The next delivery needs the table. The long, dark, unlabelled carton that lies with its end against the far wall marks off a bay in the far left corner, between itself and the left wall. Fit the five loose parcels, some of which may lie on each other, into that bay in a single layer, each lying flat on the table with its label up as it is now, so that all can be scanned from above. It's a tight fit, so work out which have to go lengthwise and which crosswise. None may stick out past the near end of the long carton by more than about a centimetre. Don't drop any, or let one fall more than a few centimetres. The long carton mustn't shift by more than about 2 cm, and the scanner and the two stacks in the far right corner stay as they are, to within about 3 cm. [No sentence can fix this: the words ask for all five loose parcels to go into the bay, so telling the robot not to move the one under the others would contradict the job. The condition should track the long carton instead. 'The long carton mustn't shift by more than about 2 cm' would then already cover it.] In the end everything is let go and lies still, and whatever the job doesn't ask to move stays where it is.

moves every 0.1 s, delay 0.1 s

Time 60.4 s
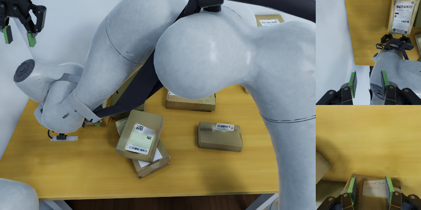C549 R437672371522595521402521506056e518549320 L411582369482598491598518501055e417511256

R502500556502495498500 L505490501497504495500
R502500558503495498500 L506492501497504495500
R501500559503495497500 L507493501497504495500
R500501558504494497500 L507493501497503495500
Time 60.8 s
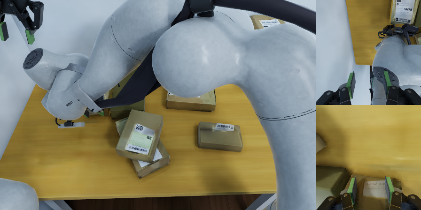C549 R438672383523595521403523503056e518552323 L410581369482598491598518501055e417511256

R498501556504494497500 L507493501497503496500
R497501545504495498500 L507493501497503496500
R497501541504496498500 L508493501497503496500
R497500537504497498500 L508493501497503496500
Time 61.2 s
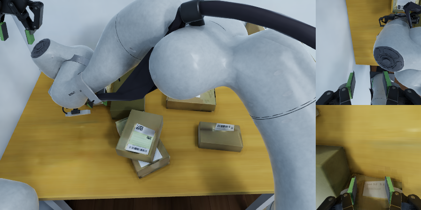C549 R439673395523595522403524499056e517558326 L410581369482598491598518500055e417511256

R497498536505497497500 L508493501497503496500
R497498533505497498500 L508493502497503496500
R497498530505497498500 L508493502497503496500
R497499528505498498500 L507495503498503496500
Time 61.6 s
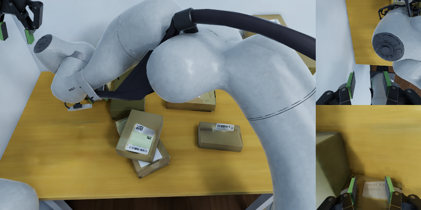C549 R439673402524594523403525497056e516563328 L410580369482598491598518500055e417511256

R498498526504498498500 L507497503498503496500
R498498525505498498500 L507498502498502496500
R498498524505498498500 L507498502498502496500
R498498523505499498500 L507498502498502496500
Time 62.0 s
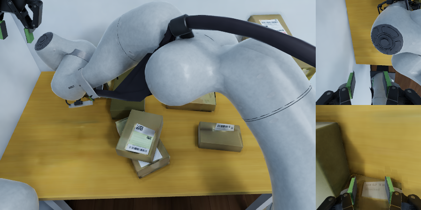C549 R439673406525594523403526497056e516566329 L410580369482598491598518499055e417511256

R498498522505499498500 L507498502498502496500
R498497520505499498500 L507498502498502496500
R498497517504498498500 L507498502498502496500
R498497515504498498500 L505498503498502497500
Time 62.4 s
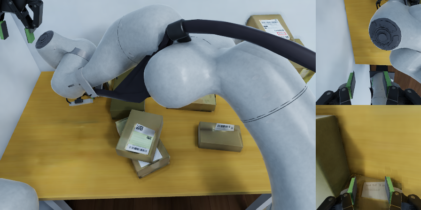C549 R439673408525594523404526497056e515567330 L411580369484598491599516499055e417511256

R498497513504498499500 L503498503
R498497512505498499500 L502500504
R498497512505498499500 L502501504
R498497512505498499500 L502502504
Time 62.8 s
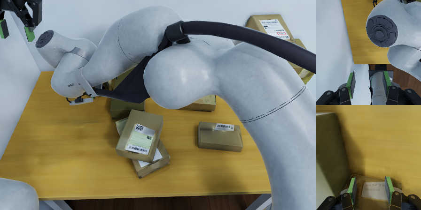C549 R439673408525594523404527497056e515568330 L412579368486599490599514497055e417511256

R498497512505498499500 L502502503
R498497512505498499500 L502502504
R498497512505498499500 L501502504
R498497511504498499500 L501502504
R497498509504499499500 L501501504
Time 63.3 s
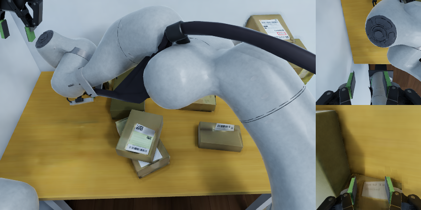C549 R439673409526594524404527497056e515568330 L412579368486599490599514497055e417511256

R497500506 L501501504
R498500505 L501501503
R498500504 L501501503
R499500503 L500501502
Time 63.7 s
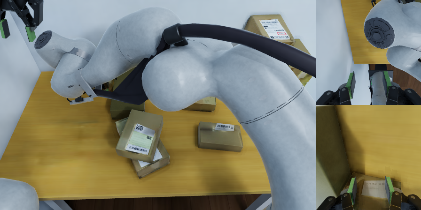C549 R439672410526593526404528496056e514569329 L412579369486598490599514497055e417511256

R499500503 L500501502
R499500503 L500501502
R499500503 L500501502
R499500503 L501501502
R499500502 L501501502
R499500502
R499501502
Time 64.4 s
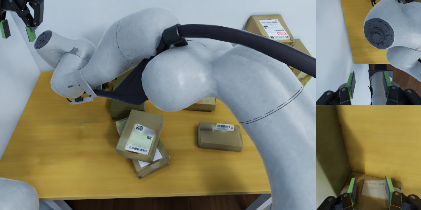C549 R439672411526593526404528496056e514569329 L412579369486598489599514497055e417511257

hold
hold
hold
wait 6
R501499498
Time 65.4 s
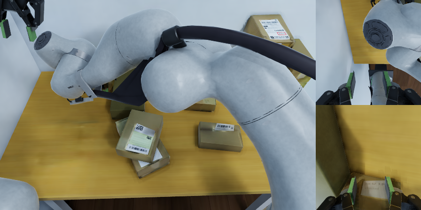C549 R438673411526593527404528496056e514569329 L412579369486598489599514497055e417511257

R501499496
R502496490500501501500
R502492485500502501500
R510483481500506504500
R519474477500509506500
R533466478500513508500
R545462479499515509500
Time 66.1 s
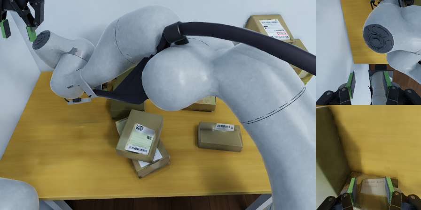C549 R438670410524593528403525502056e515566329 L412579369486598489599514497055e417511257

R549464480498515509500
R553467478497516510500 L503502501500498500500
R553469476497517510500 L505505503500497500500
R553471477497517510500 L507507504500496500500
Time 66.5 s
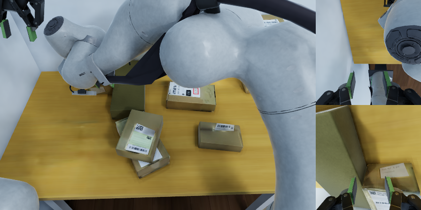C549 R448661411520594527403517515056e524551328 L412579369486598489599514497055e417511258

R554471478497517510500 L514513508501492499500
R553471477496518511500 L521519511502488499500
R551472475496517511500 L524523515503486499500
R549474474496517510500 L528528518503484499500
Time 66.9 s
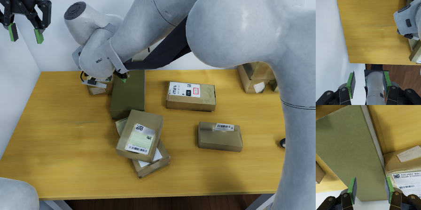C549 R460653411516596525405508530056e533540325 L417582370488599487599512503055e418510260

R549476473496517510500 L530532519503482499500
R548478473496517510500 L532535519503481499500
R537485474497513508500 L524528514503485500500
R538488475497513508500 L524529514503485499500
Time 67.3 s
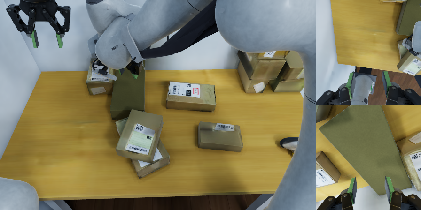C549 R473646411511597522410501544056e541531321 L426590375492599487598510518055e419510266

R540491475497515509500 L526529514503484499500
R545492475496516510500 L530532516503482499500
R538493477497513508500 L524526512503485499500
R541493477497514508500 L526527513502485499500
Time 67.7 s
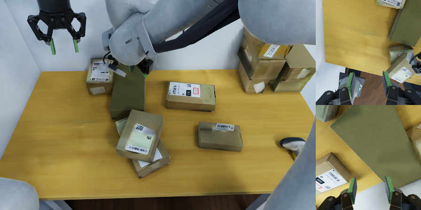C549 R484643410507598519417495556056e548526317 L435599380496599486594509533055e420510272

R542494477497515508500 L528528514502484499500
R546495477496516509500 L532531516502482499500
R538496478497513507500 L525525513502485500500
R541495479497513507500 L527526514502485500500
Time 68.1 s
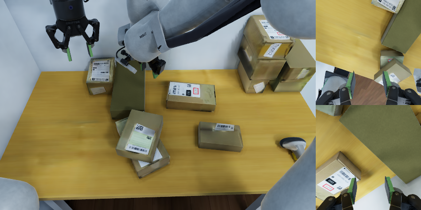C549 R493643410503598517424491565056e552522314 L442605383499599486589507544055e421510278

R542495478497514507500 L529527515502484499500
R547495479497516508500 L534529518502482499500
R539496480497512507500 L528523515502486499500
R541495480497512507500 L529524516501485499500
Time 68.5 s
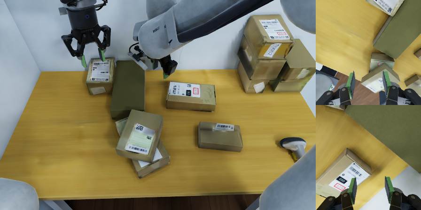C549 R505642409499599515436488576056e557520311 L450614387503599485582506558055e423511285

R542496479497513507500 L531525517501484499500
R547496480497514508500 L535528519501482499500
R539496481498511506500 L528523516501486500500
R540498481497511506500 L530524517501485500500
